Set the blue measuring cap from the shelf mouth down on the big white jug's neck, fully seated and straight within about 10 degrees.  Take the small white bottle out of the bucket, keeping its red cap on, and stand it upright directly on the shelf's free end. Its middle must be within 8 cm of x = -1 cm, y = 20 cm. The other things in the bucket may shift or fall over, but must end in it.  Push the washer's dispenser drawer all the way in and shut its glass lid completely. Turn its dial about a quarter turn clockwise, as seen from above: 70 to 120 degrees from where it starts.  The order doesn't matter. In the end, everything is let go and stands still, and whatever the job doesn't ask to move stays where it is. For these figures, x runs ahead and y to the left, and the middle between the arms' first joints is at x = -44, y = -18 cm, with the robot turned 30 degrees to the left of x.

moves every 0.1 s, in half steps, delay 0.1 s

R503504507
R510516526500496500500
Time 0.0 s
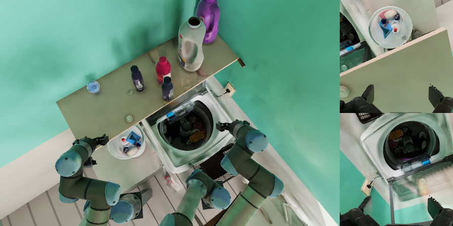C571 R574740318495587549401500489088 L406738299493587549401499488087

R518536551498494500500
R524558579496488501500
R527582601496486501500
R524608619496484501500
R513634629496482499500
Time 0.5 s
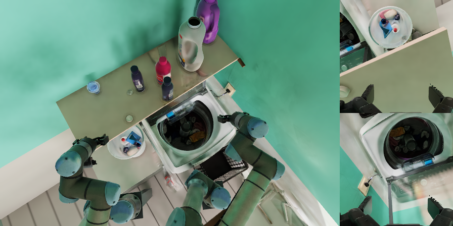C571 R579752334491588546402499482088 L406738299493587549401499488087

R498656629494480499500
R481678625494478499500
R465696612492478501500
R449708597494478501500
R436714575494478499500
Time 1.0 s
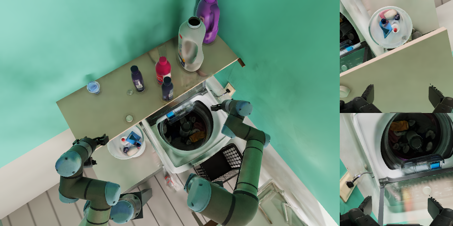C571 R576791363484590541406499466088 L406738299493587549401499488087

R425712553494478499500
R420702530494480499500
R421684514494482499500
R425662499496484499500
R437632490496486499500
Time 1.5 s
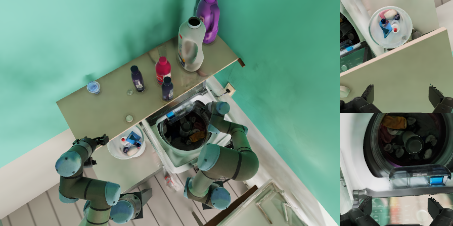C571 R559836372479592534413497452088 L406738299493587549401499488087

R451598486496490499500
R471560490498494500500
R487528494
R496508497
hold
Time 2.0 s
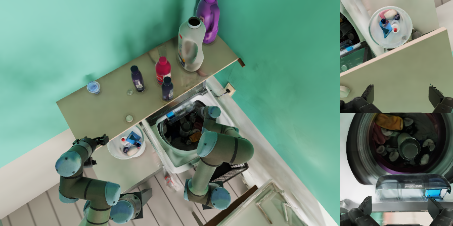C571 R551853370477592531416497446088 L406738299493587549401499488087

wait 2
R495512503
R484544512
R468586523502500498500
R454624525504500499500
R443648518506500499500
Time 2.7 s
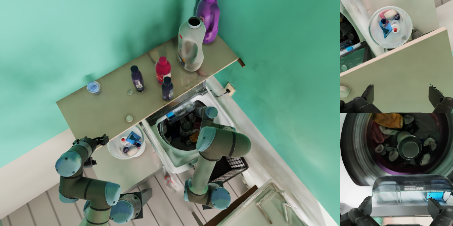C571 R547863373477592532416498446088 L406738299493587549401499488087

R437656504
R438648493504498499500
R448622486
R466580487504500501500
R485536494
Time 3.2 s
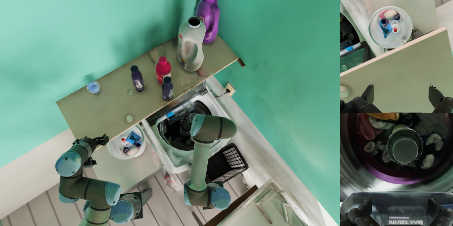C571 R534895373477591535416500446088 L406738299493587549401499488087

R498510500
hold
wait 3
R495500509
R489500519
R484500524
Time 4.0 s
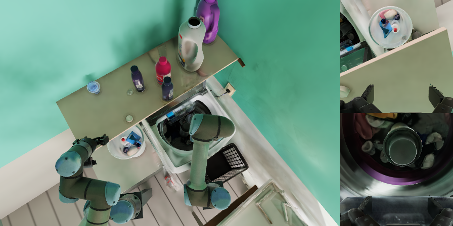C571 R532898373477591536416500446088 L406738299493587549401499488087

R484500522
R484500522
R484500522
R490502515
R490500515
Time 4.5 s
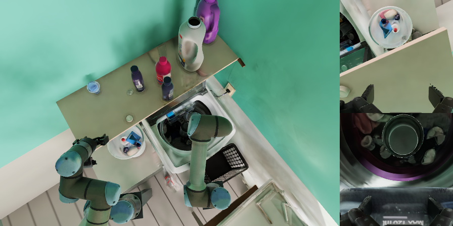C571 R529898379477591536416500446088 L406738299493587549401499488087

R490500515
R487500516
R490500513
R490500513
R492500513
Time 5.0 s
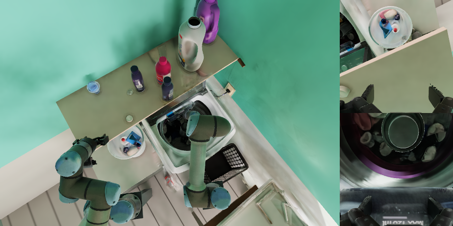C571 R527898382477591536416500446088 L406738299493587549401499488087

R492500511
R493500509
R493500509
R493502509
R495502509
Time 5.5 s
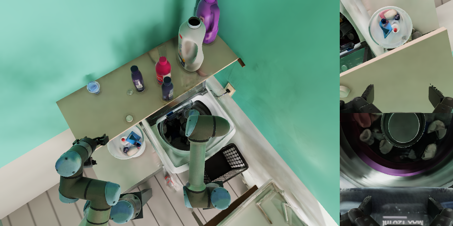C571 R525898384477591536416500446088 L406738299493587549401499488087

R495500507
R495500505
R495500503
R495500505
R495500505
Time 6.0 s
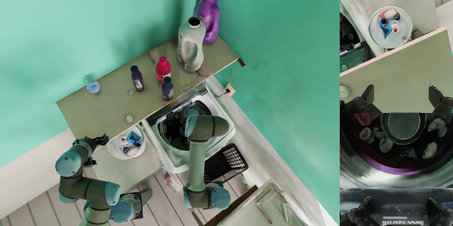C571 R524898386477591536416500446088 L406738299493587549401499488087

R495500505
R497500504
R497500504
R497500506
R495500505
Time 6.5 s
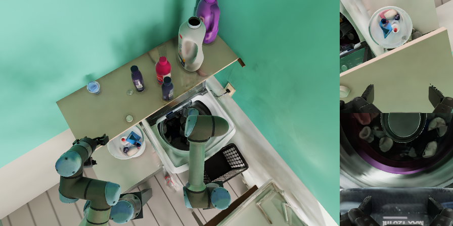C571 R524898387477591536416500446088 L406738299493587549401499488087

R495500505
R495500503
R495500503
R497500504
hold
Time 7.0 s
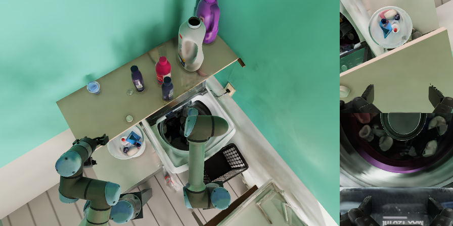C571 R523898388477591536416500446088 L406738299493587549401499488087

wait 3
R497500504
R495500505
R495500509
R495500507
R497500506
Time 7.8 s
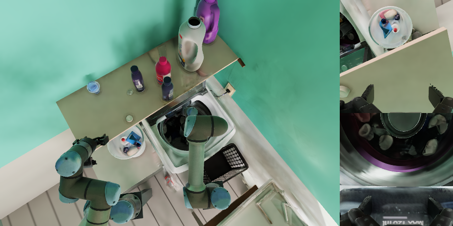C571 R522898389477591536416500446088 L406738299493587549401499488087

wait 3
R503498494
R508496489
R511492481
R515484484
R513482482
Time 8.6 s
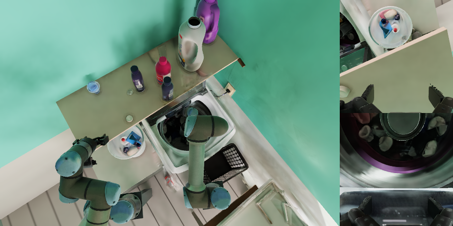C571 R523897387477591535416500446088 L406738299493587549401499488087

R515480482
R515480482
R515478482
R513480482
R513480482
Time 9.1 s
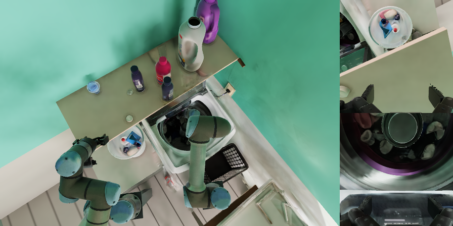C571 R526894383477591535416500446088 L406738299493587549401499488087

R510486489
R507492497
R502496500
hold
hold
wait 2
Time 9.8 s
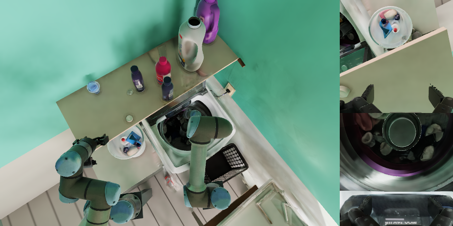C571 R527892381477591536416500446088 L406738299493587549401499488087

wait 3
R505474507505500505500
R519406521520500517500
R536320530538502530500
R547266525549500534500
R543272507548498530500
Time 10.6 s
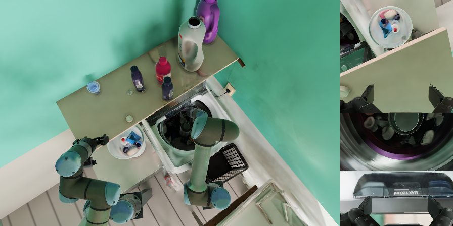C571 R532870384467580549416498446088 L406738299493587549401499488087

R531338497535498520500
R515424494517500509500
R504484499
hold
hold
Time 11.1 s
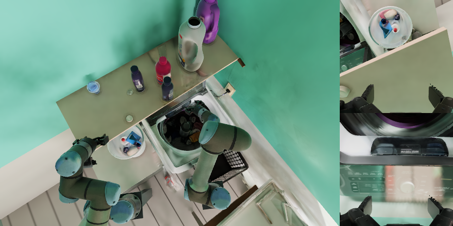C571 R537844384458565563416499445088 L406738299493587549401499488087

hold
R509468520507500505500
R537378560524504518500
R574266598544506529500
R558316572533506521500
R564296554535502520500
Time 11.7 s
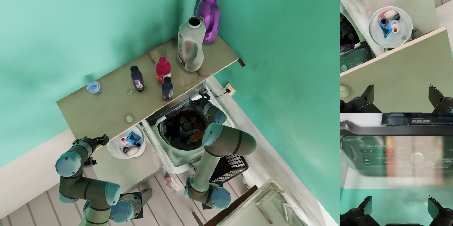C571 R544819395453549574415498447088 L406738299493587549401499488087

R564292534535498520500
R568282529538496518500
R529402507517496507500
R508476501
hold
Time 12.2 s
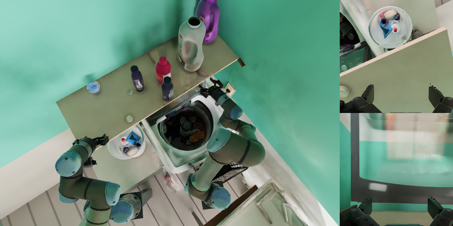C571 R555783402448526581416501446088 L406738299493587549401499488087

hold
hold
L520506503501502496500
L572518507504506486500
L639536507508512473500
L685548496509516465500
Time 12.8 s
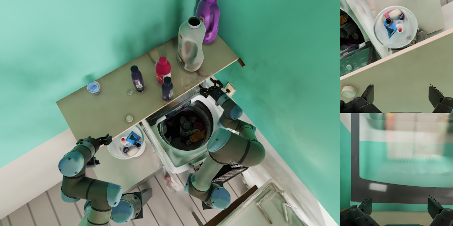C571 R555783402448526581416501446088 L414740300499586551401504491087

L693552479506518460500
L669546467502516464500
L612532471498512475500
L551516484498506490500
L513504496
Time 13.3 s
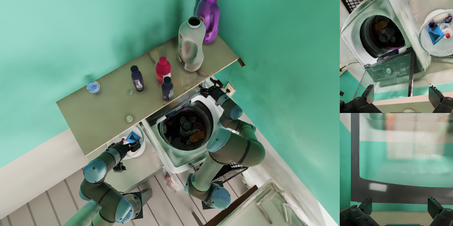C571 R555783402448526581416501446088 L450750295526582552404529502087

hold
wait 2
L505510507
L520540525501500506500
L541584547500502512500
L561626562501502520500
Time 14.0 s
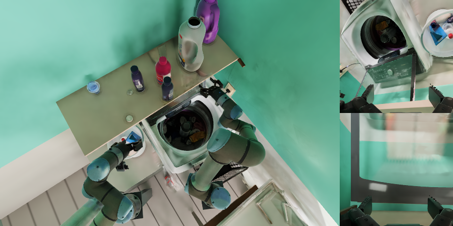C571 R555783402448526581416501446088 L453754298525582552404528503087

L570658561502504525500
L573678550506506529500
L566684534509508532500
L554678516512508530500
L536662500514508528500
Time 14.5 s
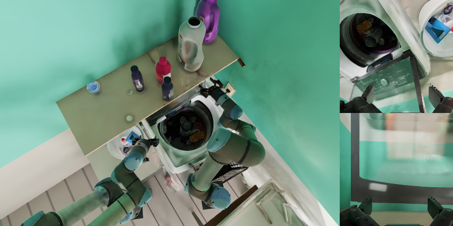C571 R555783402448526581416501446088 L468791309510583554401507508087

L520638489514508526500
L506608485515508522500
L498576486511508518500
L496544489509506509500
L499518496503502505500
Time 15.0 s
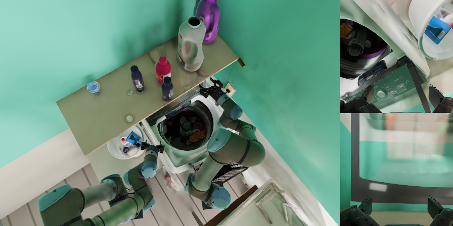C571 R555783402448526581416501446088 L472818307499578563402488514087

L500504500
hold
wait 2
L502500502
L505500509500500498500
L511498520499502494500
